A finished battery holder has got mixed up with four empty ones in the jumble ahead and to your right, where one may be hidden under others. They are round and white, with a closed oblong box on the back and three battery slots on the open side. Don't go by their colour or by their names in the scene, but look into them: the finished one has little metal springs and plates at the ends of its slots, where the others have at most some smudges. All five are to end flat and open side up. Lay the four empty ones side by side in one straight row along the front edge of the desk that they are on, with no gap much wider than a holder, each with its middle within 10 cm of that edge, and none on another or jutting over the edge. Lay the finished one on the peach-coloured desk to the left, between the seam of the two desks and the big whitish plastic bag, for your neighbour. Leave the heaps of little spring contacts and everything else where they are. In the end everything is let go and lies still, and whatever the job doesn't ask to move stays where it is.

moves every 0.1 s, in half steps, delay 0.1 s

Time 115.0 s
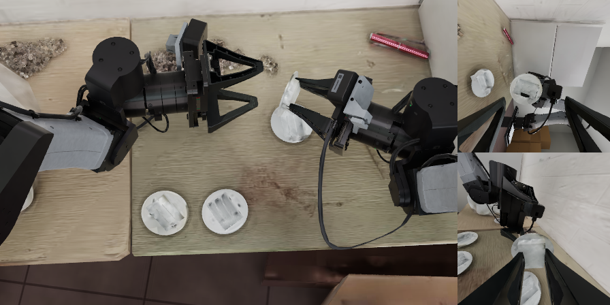C569 R522683342411508545541474587034 L511681343599503513502400505091

R498464504516504509490 L496490494506504496500
R498474504512504505490 L494490494506504496500
R498480502512504505490 L494490494506504496500
R496480502510502504490 L496490494506504496500
R496480502510502504490 L496492494508504496500
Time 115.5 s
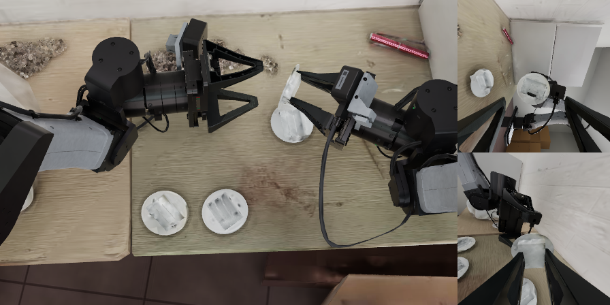C569 R522680342411504545543472586034 L511681343599503513502400505091

R496482502510502504490 L496492494508504496500
R498482502510504504490 L496492494506504498500
R498482502510504504490 L496494494506504498500
R496482502510502502490 L496494494506504498500
R496482502510502502490 L496494494506504498500
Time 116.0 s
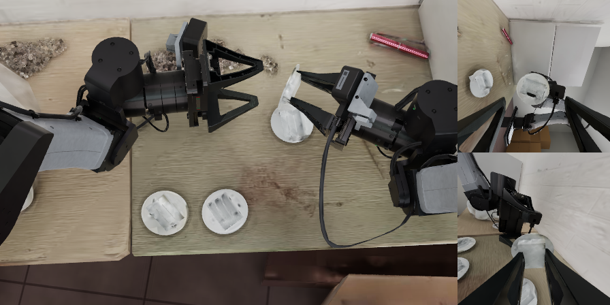C569 R522680342411504545543473586034 L511680343599502513502400505091

R496482504510502502490 L496494494506504498500
R498482504510502502490 L496494494506504498500
R498482504510504502490 L496494494506504498500
R498482504510504502490 L496494494506504498500
R498482504510504502490 L498496496
R496482502510502502490 L498496496
R496482504510502502490
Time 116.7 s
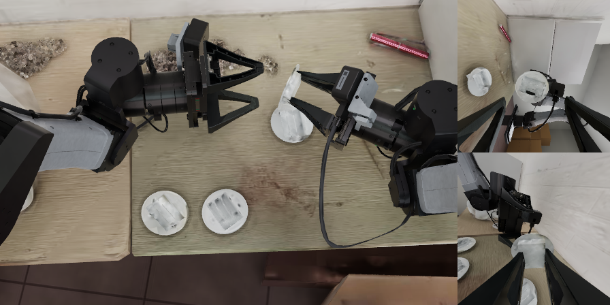C569 R522680342411504545543473586034 L512680342599502511501400504091

R498482502510502502490
R498482504510502502490
R498482504510502502490
R498488502508502502490 L518506503500500494500
R500492502504502502490 L538512506496498490500
R500496500502500500490 L552520510493498488500
R500500500500500500490 L560520507489498487500
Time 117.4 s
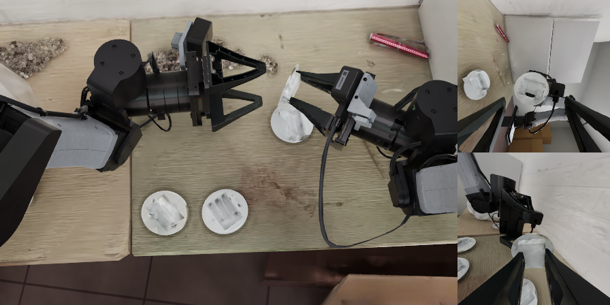C569 R522680342411504545543473586034 L514681342600499510499400502091

L550508508491496488500
R500494502 L540496512492494490500
R500492502 L529498515492494496500
R500490502 L527506515488494499500
R500490502506502500490 L518502509492494500500
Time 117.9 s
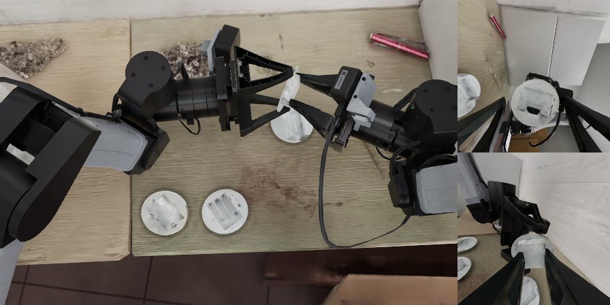C569 R522681342411505545543475587034 L523682342599494509493400505091

R500490502506502500490 L512500505494496500500
R500488502508502500490 L506504504494496502500
R500488502508502500490 L504504504494496502500
R500488502508502500490 L504504504494496502500
R502486504508502502490 L504504504494496502500
R502488502508502502490 L504504504494496502500
R500488502508502502490 L504504504494496502500
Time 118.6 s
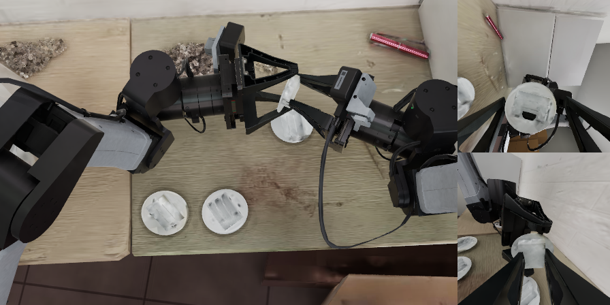C569 R522681342411506545542475587034 L524682343599493509493400504091

R500486502508500500490 L504504504494498502500
R500486502508502500490 L504502502
R500488502508502500490
R500486502508500502490
R500486502508502502490
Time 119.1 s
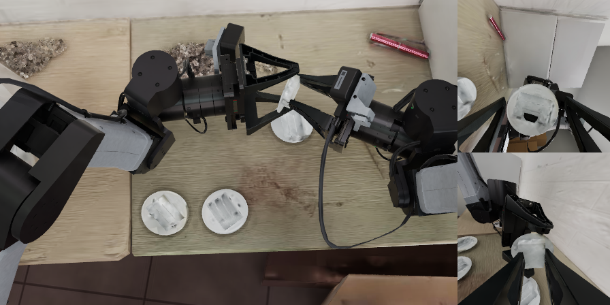C569 R522681342411506545542476587034 L524682343599494511494400506091

R500486502508502502490
R500486502508500500490
R502486502508502500490
R500486502508502500490 L500496500
R498486502508500502490
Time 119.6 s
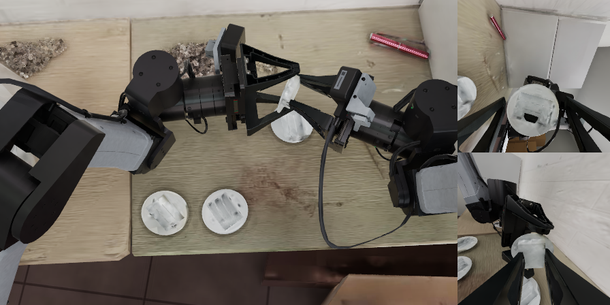C569 R522682342411506545542476587034 L525683343599494511494400507091

R500484502508502502490
R500484502508502502490
R500484502510502502490 L500498500502500500464
R500484502510502502490 L500498500502500500464
R500484502510502502490 L500498500502500500480
R502486504508502500490 L500496500502500498490
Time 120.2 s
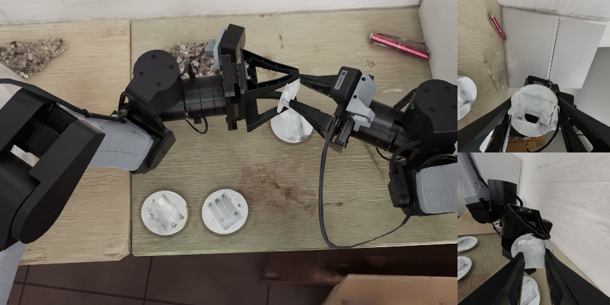C569 R522681342411506545542475587034 L525683343599495511494400508065

R502486504508502500490 L500496500502500498490
R502486504508502500490 L500496500502500498490
R500486502508500500519 L500496500
R500486502508500500519 L500496500
R500486502508502500513 L500496500
R500488502508502502500 L500496500
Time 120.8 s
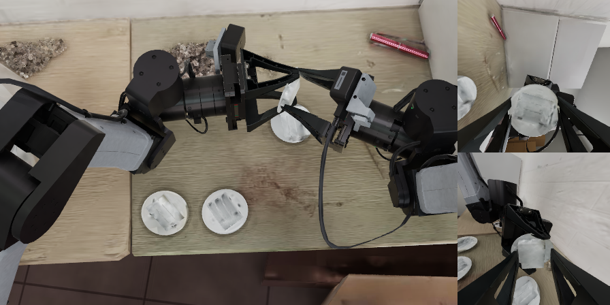C569 R522681342411506545542475587051 L525683343599495511494400508065

R500488502508502502500
R500488502508500500500
R514494497498502498500 L476506503506502506490
R528498493488504493500 L454514506509504512490
R530494495479510485500 L445522480525508531490
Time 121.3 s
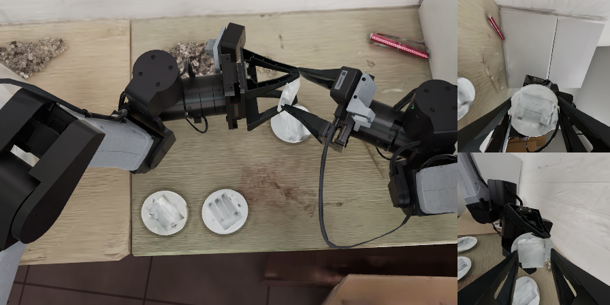C569 R522681342411506545543476587052 L524682343599494510494400506065

R530490499473514479500 L440526455538510550490
R522498507463518470500 L453520426549516562490
R521510521456524464500 L464520410557520567490
R521522525444530457500 L466546400555522573490
R521530523436534453500 L465576392548520580490
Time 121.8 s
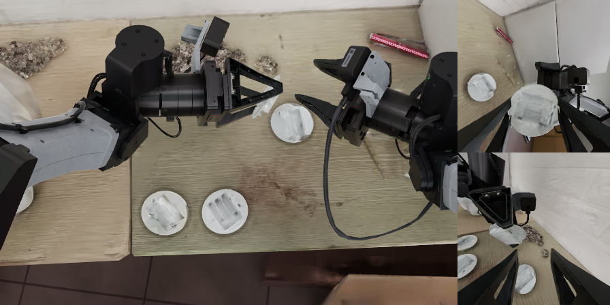C569 R527677344418526552549483586052 L516679337598517509519405476065

R517534517432534449500 L463592392546516584490
R521534513430536447500 L457590398546514584490
R526538509430538445500 L458580406550514584490
R528548505426540443500 L460572416552514584490
R528558495423540442535 L471570431554512585490
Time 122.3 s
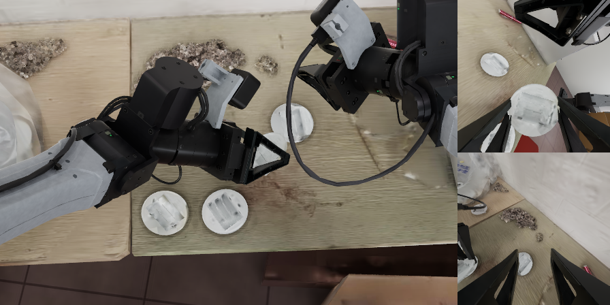C569 R528677352442564549562496579052 L516685318583554512550434444065

R529554487425542443535 L481570443554510585490
R525554473426542445518 L505578470556510581490
R522554461426542445500 L528584493557508577490
R513572439428542445500 L514616507543502564490
R504588422428542443500 L484640507528498551490
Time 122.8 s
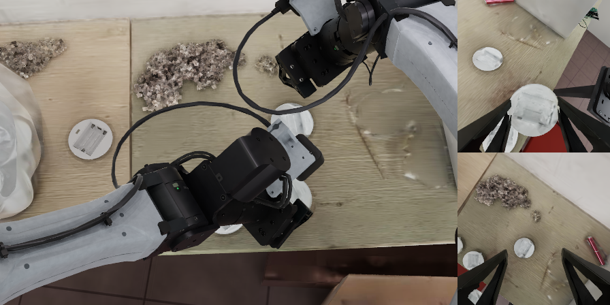C569 R527684354476594525577503564087 L525695307558577527560482422065

R502602418442534453500 L463592512515496533490
R503602430457526466500 L467534521509496516490
R514556457479518479500 L479502517506498506490
R517516479491512488500 L481500513504498506490
R514498497498508494500 L481500511
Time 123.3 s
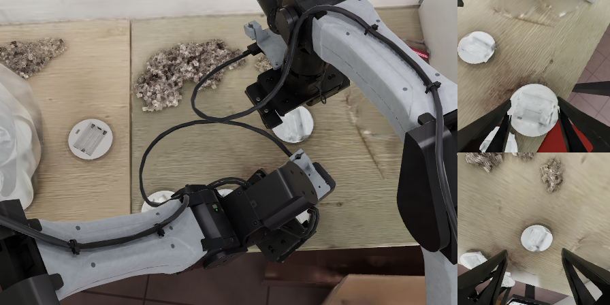C569 R524701342499600499586502552087 L524708307546582534562498421065

R510496498498504496500 L482500509
R508496498 L482500507
R508496498 L484500507
R508496498 L484502507
R508496498 L484500507
R508496498 L484500507
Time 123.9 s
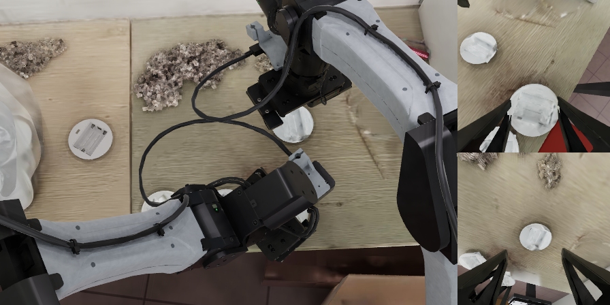C569 R525701342500600498586501550087 L524708307545582534562499421065

R506496500 L484502507
R504496502 L484502507
R502496504 L484502507
R500496504 L484500507
R500496504 L484502507
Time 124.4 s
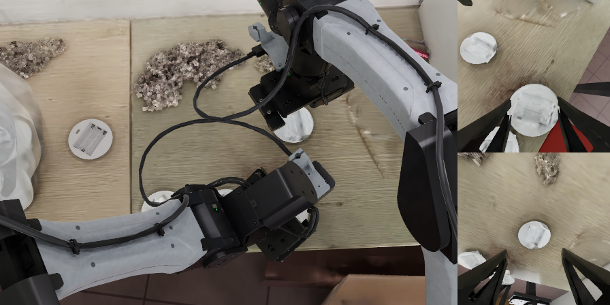C569 R526700342501600497587500550087 L524708307545582534562499421065

L484502505
L484502503
L486500503
L486500503
L486500503
L486502503
L486500503
L486502503
L486502501
L486500501
L488502501
L486502501
L488502499
L488502501
L488502499
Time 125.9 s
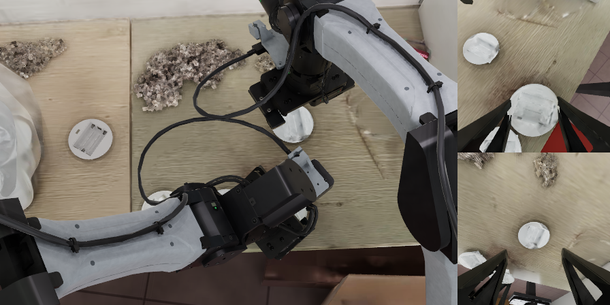C569 R526700342501600498587500550087 L523708308545582535562500422065

L488502499
L488502499
R500520502 L490510502
R498538504 L492520504
R498554504498502498500 L492530504
R498566500 L494538504
R500564498 L494540504498498506490
R498556498 L490544502496498506490
R498542500 L488538499496498506490
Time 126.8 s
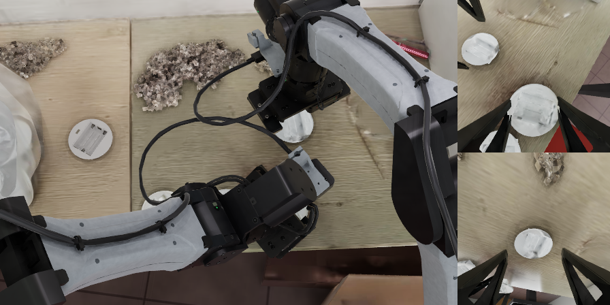C569 R526707342502600497587500549087 L524709308545582535562500422065

R498538500 L490532502496496504490
R498534498 L490530502496496504490
R498532496 L488532501498496506490
R498528496 L488532501498496506517
R500524494 L488530501498496506517
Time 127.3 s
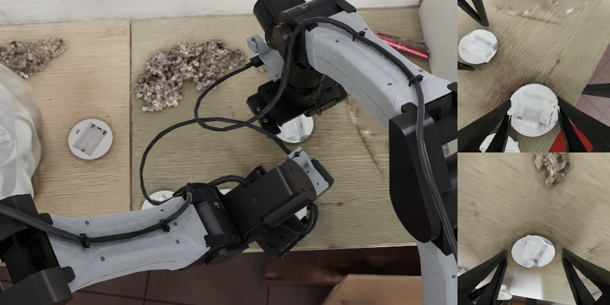C569 R526711343501600498587500548087 L523710309544582535563500422067

R500520494 L488528499498496504513
R500520492 L488528499496496504500
R500520492 L488528497496498504500
R500520492 L488530497496498506500
R500512492 L474494491496496506500
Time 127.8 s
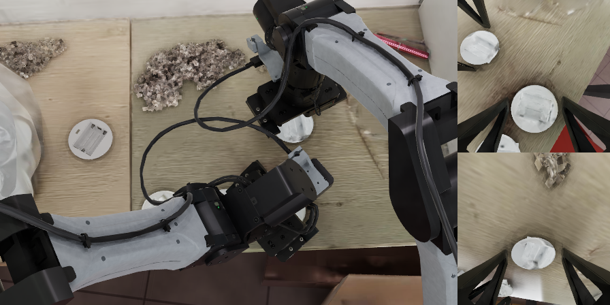C569 R526711343501600498587500548087 L524710309544582536563500422081

R500508490 L461458484496494506500
R500506492 L415428480496482506500
R500506492 L377404480496468504500
R500506492 L345414483496458504500
R500506492 L332438486494450508500
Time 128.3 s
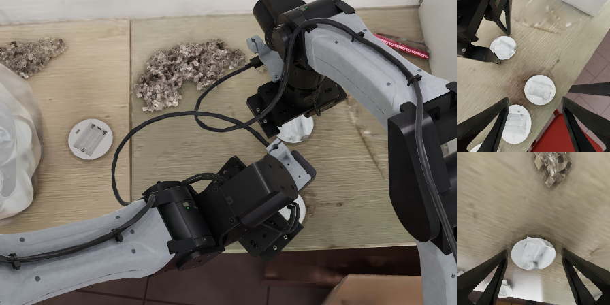C569 R526711343501600498588500548087 L514696307543581540568500427081

R500506492 L326462486489448512500
R500506492 L327468484487448513500
R502504494 L321466484487448513500
R500502496 L317462482487446513500
L341476479487454513500
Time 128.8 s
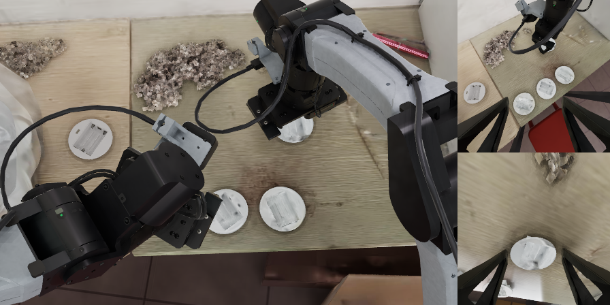C569 R526712342502600498588500548087 L484678308532579552587497451081

L365492476485460515500
L413514478485476515500
L449524482487486515500
L473522487489492512500
L482518489492494508500
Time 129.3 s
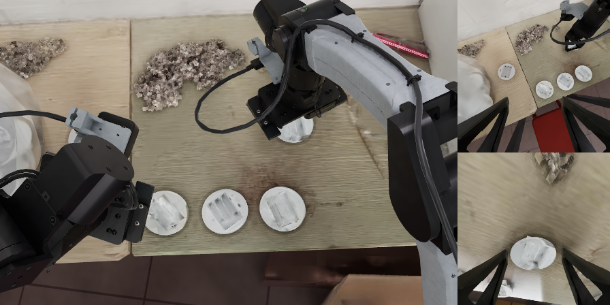C569 R526712342502600498588500548087 L466673306520582554595498468081

L486516491494496506500
L488514493496496506500
L488514495496496506500
L488514495496496506500
L488514493496496506500
L488514493496496506500
L488514495496496506500
L490514494496498506500
L490514494496498506500
L490514494496498506500
L490514494496498506500
R500500500500498500468 L490514494496498506500
R500500500500498500468 L490514496496498506500
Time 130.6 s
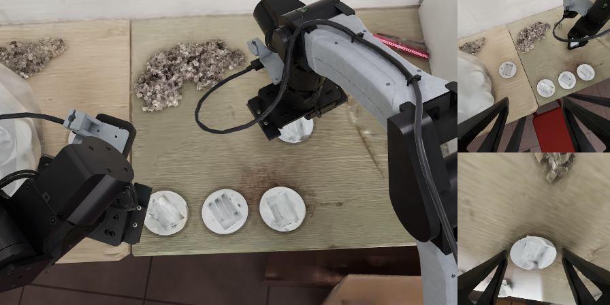C569 R526712342502600497588500548079 L465674305518582554595499469081

R500500500500498500484 L492512496496498504500
R500500500500498500490 L494510496
R500500500500498500490 L494510498
R500500500500498500490 L496510498
R502462500 L496510498
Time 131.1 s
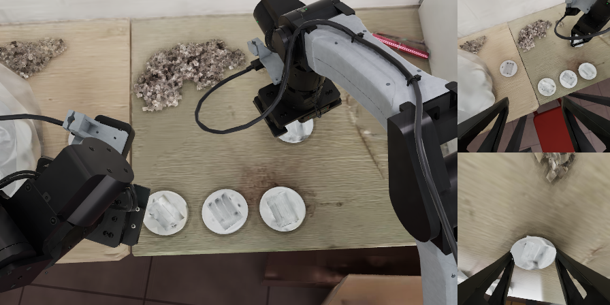C569 R526712342502600497588500548065 L465674305517583553595500470081

R502426498502498502490 L496510498
R520408459502486502490 L496508498
R536400422504476502490 L496510498
R553418388508466502490 L496508498
R559440385514458505490 L496508498
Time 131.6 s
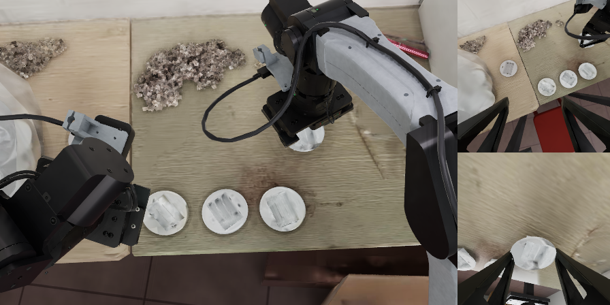C569 R531704333504600494584500554065 L465674305517583553595500470081

R557478386514454507490 L496510498
R551502390514452509490 L496508498
R529530433516462511490 L496508498
R511546474518472511490 L496508498
R491530516518482511490 L496508498
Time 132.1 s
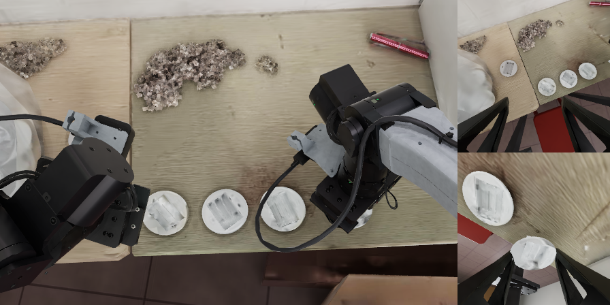C569 R544705305505600492570502572065 L465674305517583553595500470081

R483506531518490511490 L496508498
R480490535518496509490 L496508500
R485488527514498507490 L496508500
R487488523512498507490 L498508498
R489488520510498506490 L498508498
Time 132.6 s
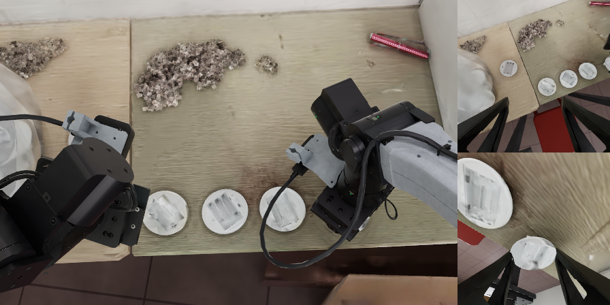C569 R544708306503600496566501575065 L465674305517583553595500470081

R489488520510498506490 L498508500
R489488518508498506490 L498508500
R489488518508498504490 L498508500
R489488518508498504490 L498508498
R489486518510498504490 L498508498
R489488518508498506490 L498506500
R489488518508498506490 L498506500
R489488518508498506490 L498504500
R489488518510498504490 L498504500
R489486518510498504490 L498504500
R491488518508500504490 L498504500
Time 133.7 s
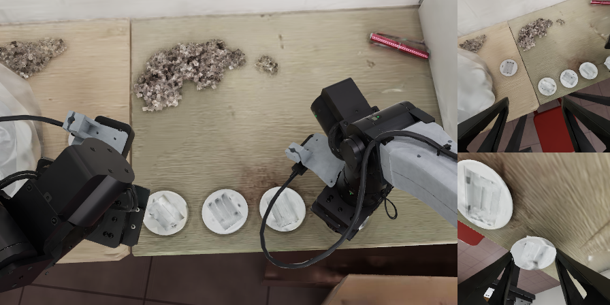C569 R544708306503600497566501576065 L465674305516583553595500470081

R491488516508500504490 L498504500
R491488516508500504490 L498504500
R491488516508500504490 L498504500
R491488516508500504490
R491488516508500504490
R491488516508500504490
R491488514508500504490
R491488514508500504490
R493488514508500504490
R493488514506500504490
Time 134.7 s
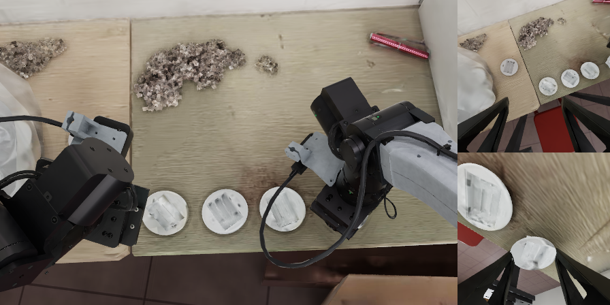C569 R544708307503600497565500576065 L464675305516584552596500471081

R493488514506500504490
R493488512506500504490
R491488512506498504490
R491488512506498504490
R491488512506498504490
R491488512506500502490
R494498510
R498510506504500502490
R500520500502498502490
R502530494498498500490
R502528490
R502522494
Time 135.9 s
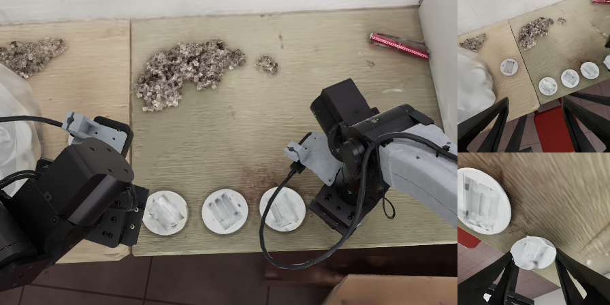C569 R543710307502600499565499576065 L464675305516584552596500471081

R500516496500498500490
R500514498
R502514494500498500517
R502512494498500500517
R502510494498500500512
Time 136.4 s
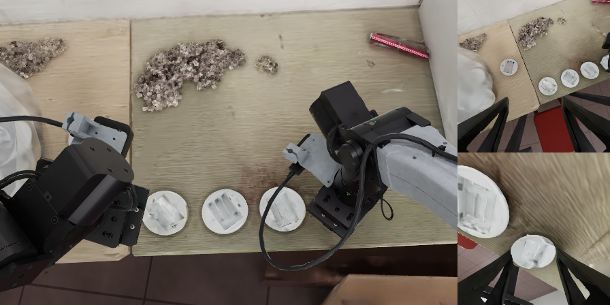C569 R543711308502600500564499576075 L464675305516584552596500471081

R502508494
R502508494
R502508494
R506464498500500500500
R510420502502502502500
R536368500
R562332499506502502500
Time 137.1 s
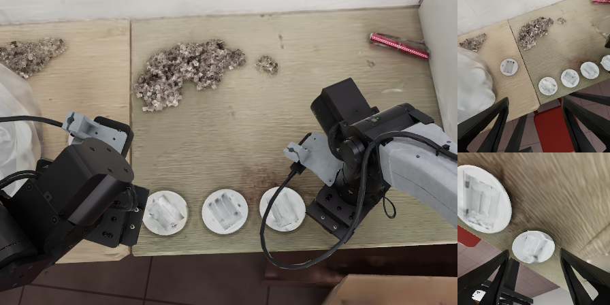C569 R544706308501600500564499577081 L464675305516584552596500470081

R569360487
R561402471488498495500
R538458466482494493500
R521484469484496495500
R511494478490496498500
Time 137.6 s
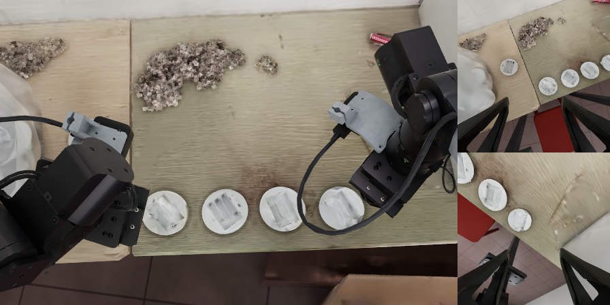C569 R553684310500600504566497575081 L464675305516584552596500470081

R507496488494498498500
R504496492
R504496496
R504496496
R504496496
R504496496
R504496496
R504496496
R504496498
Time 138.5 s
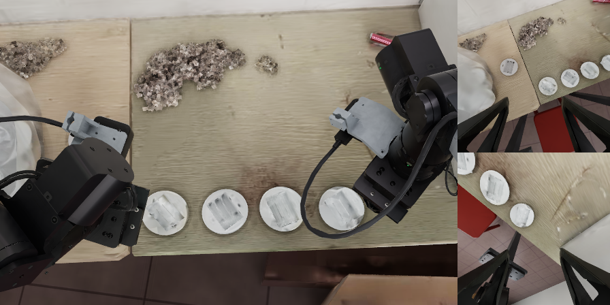C569 R554684308501600501565499576081 L464675305516584552596500470081

R502496500
R502496502
R500496502
R500496502
R500496502
R500496504
R500496504
R500498504
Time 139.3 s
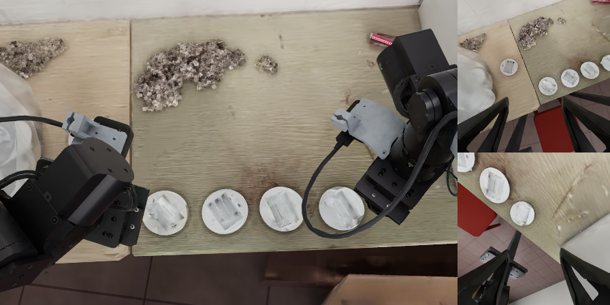C569 R554684308501600500565499576081 L464675305516584552596500470081

hold
hold
hold
hold
hold
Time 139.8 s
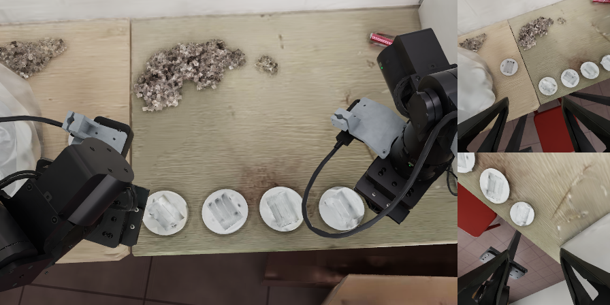C569 R554684308501600500565499576081 L464675305516584552596500470081

hold
hold
hold
hold
hold
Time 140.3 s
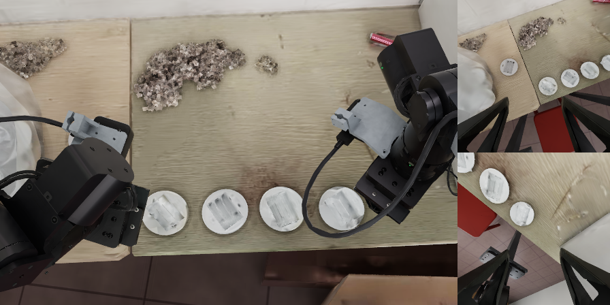C569 R554684308501600500565499576081 L464675305516584552596500470081

done
